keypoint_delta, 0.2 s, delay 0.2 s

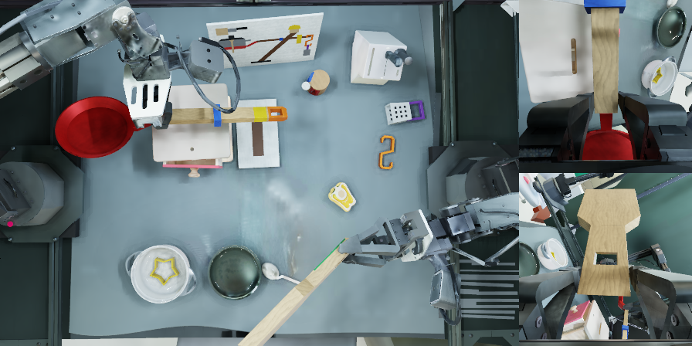R 137 592 -94, -96 -2 -27, -10 -91 39, 49. L -153 636 123, 6 90 -42, 10 -43 -90, 23. Camera 848, 1 100 5, 100 -1 0

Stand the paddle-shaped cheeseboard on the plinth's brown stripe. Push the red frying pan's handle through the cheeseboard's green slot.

R512495523494464524507536475 L502495502500509518505490477
